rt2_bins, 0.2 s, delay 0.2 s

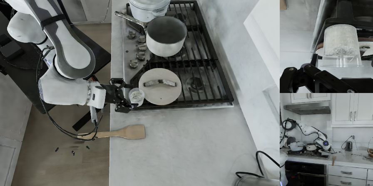R 633 62 101, 45 69 -56, -84 55 0, 87. Camera 846 -145 705, -30 34 -89, 75 67 0

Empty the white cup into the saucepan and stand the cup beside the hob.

0 129 130 127 128 128 128 1
